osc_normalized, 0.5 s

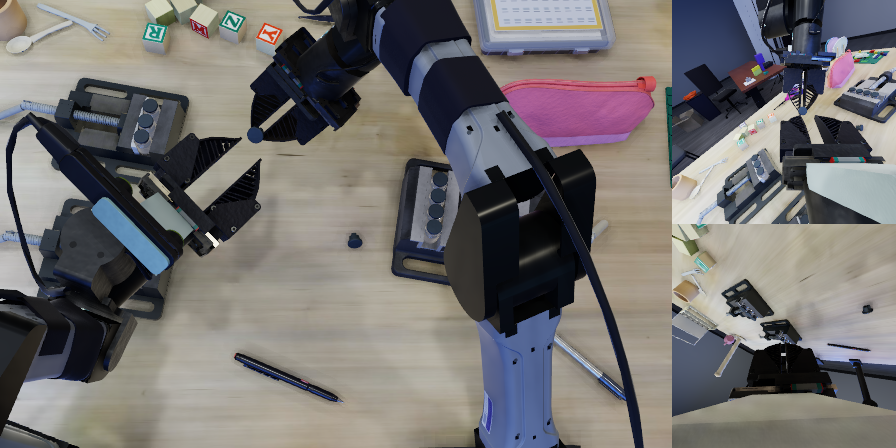R 379 24 142, -12 56 -82, -64 -68 -36, 10. L 340 45 150, 74 -67 -6, -65 -68 -34, 31. Camera 8 -2 859, 33 -7 -94, -1 -100 7

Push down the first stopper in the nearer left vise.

[0.000, 0.000, 0.000, 0.000, 0.000, 0.000, 1.00, 0.003, 0.004, 0.003, 0.000, 0.000, 0.000, 0.34]
